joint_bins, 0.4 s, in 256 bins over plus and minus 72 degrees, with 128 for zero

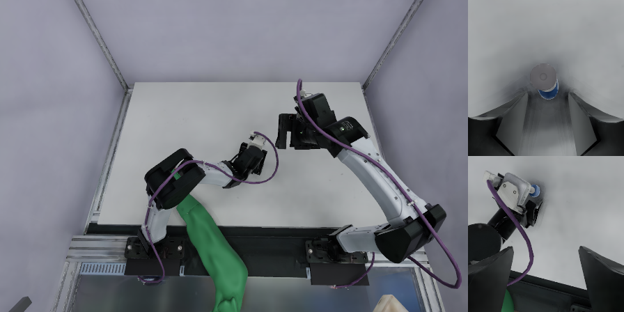R joints 30 78 82 -56 4 25, 285 -137 250, 58 26 -77, 14 -97 -22, 80. L joints -52 116 59 20 -24 -17, 349 -34 19, 77 -32 -55, -39 -92 -2, 51. Camera -164 13 945, 50 3 -87, 2 -100 -2

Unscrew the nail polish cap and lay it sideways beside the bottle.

129 164 155 105 126 162 186 123 146 112 195 115 143 150
